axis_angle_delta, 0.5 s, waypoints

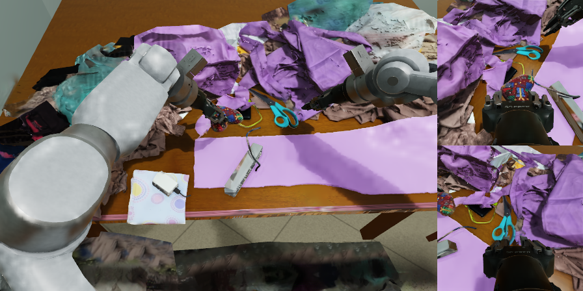R 658 -192 88, 53 22 -82, 38 -93 0, 25. L 682 69 90, 22 -53 -82, -92 -39 0, 63. Camera 158 198 709, 55 -13 -82, -23 -97 0

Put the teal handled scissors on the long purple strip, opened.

right position: 3.3 1.4 -5.8; rotation: -0.75 0.66 0.04 0.4; gripper: 2.4
left position: -8.1 11.2 0.4; rotation: -0.52 0.59 0.62 0.6; gripper: 2.3
